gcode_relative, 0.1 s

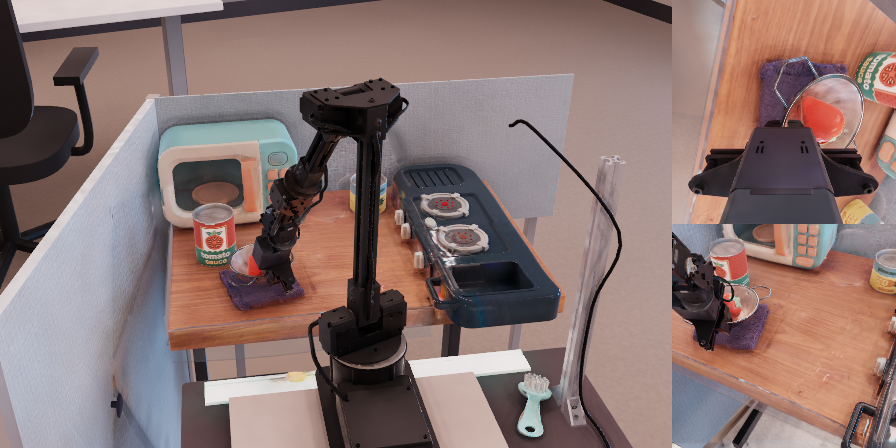R 238 89 47, 41 15 -90, 85 30 43, 6. Camera -747 144 696, 86 -13 -50, -15 -99 0

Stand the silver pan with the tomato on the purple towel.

G91 G1 X1.8 Y-0.2 Z-6.2 A0.0 B0.1 C0.2 S0.0
